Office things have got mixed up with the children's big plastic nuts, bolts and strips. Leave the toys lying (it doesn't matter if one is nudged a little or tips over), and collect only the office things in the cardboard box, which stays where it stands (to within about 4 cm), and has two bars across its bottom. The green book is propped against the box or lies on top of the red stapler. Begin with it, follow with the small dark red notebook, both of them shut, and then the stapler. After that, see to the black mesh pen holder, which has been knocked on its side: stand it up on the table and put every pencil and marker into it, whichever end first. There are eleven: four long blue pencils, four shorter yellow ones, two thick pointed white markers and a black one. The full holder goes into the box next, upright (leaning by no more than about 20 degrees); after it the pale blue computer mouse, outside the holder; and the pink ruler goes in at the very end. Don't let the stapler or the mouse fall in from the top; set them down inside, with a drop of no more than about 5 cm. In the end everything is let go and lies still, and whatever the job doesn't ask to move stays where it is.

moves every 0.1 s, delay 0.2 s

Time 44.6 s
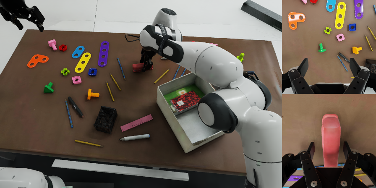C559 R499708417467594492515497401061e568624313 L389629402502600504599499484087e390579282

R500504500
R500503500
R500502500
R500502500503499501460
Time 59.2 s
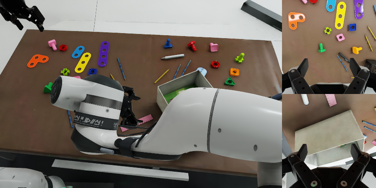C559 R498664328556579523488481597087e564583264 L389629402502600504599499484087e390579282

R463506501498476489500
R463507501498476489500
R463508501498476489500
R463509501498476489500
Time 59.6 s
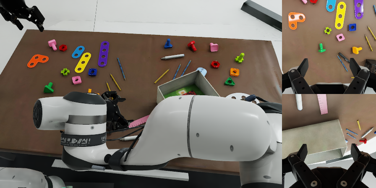C559 R486665329555574539463480591087e558587267 L389629402502600504599499484087e390579282

R463510502498476489500
R462513502498476490500
R461516502498475490500
R462519502498475490500
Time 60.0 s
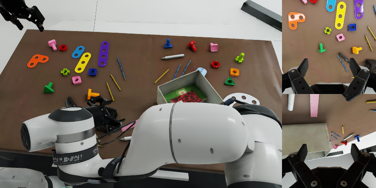C559 R476667330551568553441483579087e552591268 L389629402502600504599499484087e390579282

R464521502499475490500
R467525502499475490500
R471528502499475490500
R482523501499482492500
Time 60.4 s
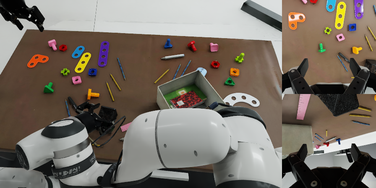C559 R465671331542563565423487563087e548594268 L389629402502600504599499484087e390579282

R489523500499483492500
R493521500499484492500
R494521499499484492500
R497518499499487494500
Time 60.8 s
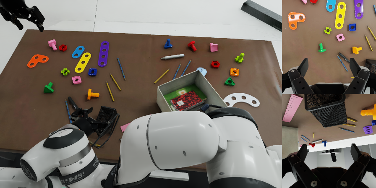C559 R458678332534560573413491548087e546596269 L389629402502600504599499484087e390579282

R500517500499489494500
R502515502499490495500
R504514502499491495500
R504514503498491495500
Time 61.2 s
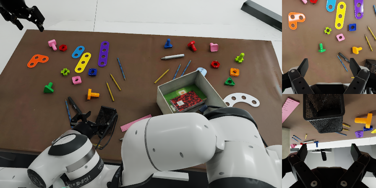C559 R455682332528558577408494538087e546596269 L389629402502600504599499484087e390579282

R505513502499491495500
R505512502499491495500
R506509501499492495500
R506506501499494496500
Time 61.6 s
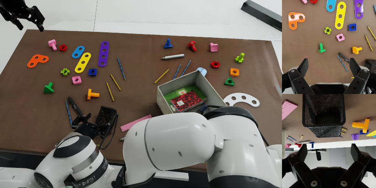C559 R455686332524557578405496532087e546596270 L389629402502600504599499484087e390579282

R506503501499496496500
R506500501499497497500
R506500502499497497500
R506500502499497497500
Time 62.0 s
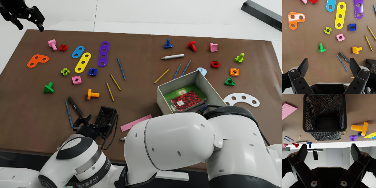C559 R455688332522557579404497529087e547596270 L389629402502600504599499484087e390579282

R506499501499497497500
R505498500
R504497499
R502497498
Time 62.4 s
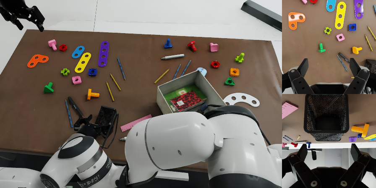C559 R456689333522557579404500527087e547595270 L389629402502600504599499484087e390579282

R501498498
hold
hold
hold
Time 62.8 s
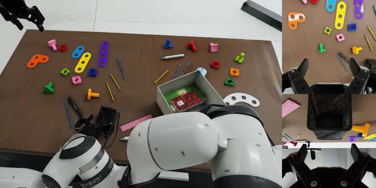C559 R457687333521557580403501525087e548594270 L389629402502600504599499484087e390579282

R499501501
R499501501
R499501500
R498501500
R498501500
R498501500
R498510501
R499519503
R499528504
R499536506
R498535507
R498531506
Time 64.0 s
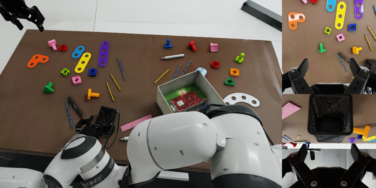C559 R457690333521557579403502525087e548595271 L389629402502600504599499484087e390579282

R497523504
R497516503501502502500
R496511503501502503500
R496508503501502503500
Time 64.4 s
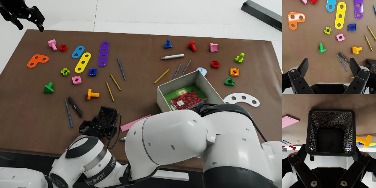C559 R458698334521558579403503524087e546598273 L389629402502600504599499484087e390579282

R496506503502502502500
R496506502502502502500
R496506502502502502460
R496507502502502502460
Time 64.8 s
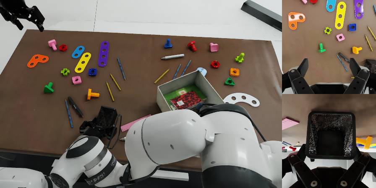C559 R458699334521558579403502525087e545598273 L389629402502600504599499484087e390579282

R496506502501501501460
R497505501501501501460
R498495500500501501460
R498484500500501501460
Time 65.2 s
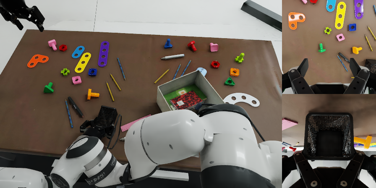C559 R457699335521557579403501525075e545599273 L389629402502600504599499484087e390579282

R499476500495500501490
R501469500489500502490
R506461502481499502490
R512453504475499503490
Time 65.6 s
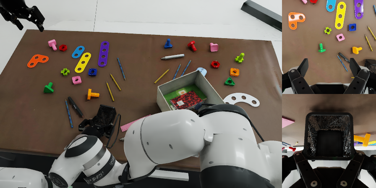C559 R455698335520558579403499526075e546598274 L389629402502600504599499484087e390579282

R518450510473498504490
R522451512472497505490
R525459514472497505490
R526466515473497504490
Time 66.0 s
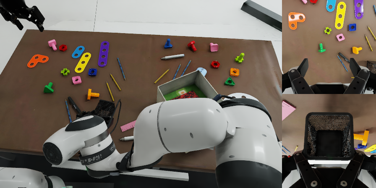C559 R456688339517575564404500526075e553593274 L389629402502600504599499484087e390579282

R520477507481497503490
R511485499489497502490
R504492489494497501490
R502494484496497500490
